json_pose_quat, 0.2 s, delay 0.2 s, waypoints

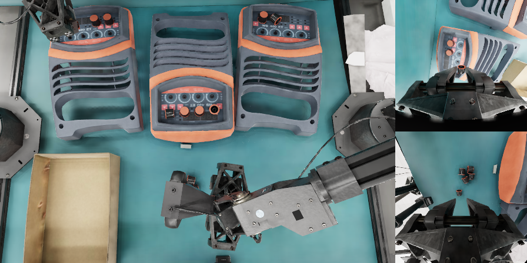R -159 -62 85, 3 13 -99, 99 -15 1, 31. L 223 249 149, 2 -10 -99, -95 -30 1, 20. Camera -128 -12 675, 20 -2 -98, -2 -100 1
{"right": {"position": [-0.159, -0.062, 0.085], "rotation": [0.042, -0.757, -0.650, -0.054], "gripper": 0.031}, "left": {"position": [0.223, 0.249, 0.149], "rotation": [0.034, 0.806, -0.589, 0.040], "gripper": 0.020}}

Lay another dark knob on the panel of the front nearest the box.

{"right": {"position": [-0.165, -0.060, 0.069], "rotation": [0.043, -0.755, -0.652, -0.055]}, "left": {"position": [0.261, 0.258, 0.145], "rotation": [0.032, 0.834, -0.549, 0.043], "gripper": 0.005}}
